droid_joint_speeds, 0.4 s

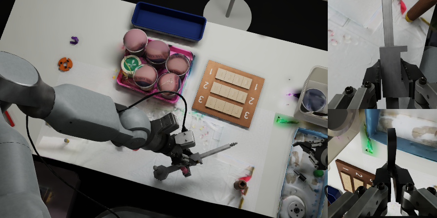R joints -69 54 29 84 141 -17 58, 416 -322 92, 31 38 -87, -93 -7 -36, 7. L joints -3 -56 98 -92 -83 8 5, 283 -11 88, -6 -58 -81, -82 -43 37, 24. Camera 142 42 1317, 22 6 -97, 26 -97 0

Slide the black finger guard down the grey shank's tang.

[-0.42, -0.07, -0.18, 0.35, -1.09, -0.36, -1.22, 1.00, 0.36, 0.33, -0.23, 0.47, -0.41, -0.23, 1.32, 1.00]
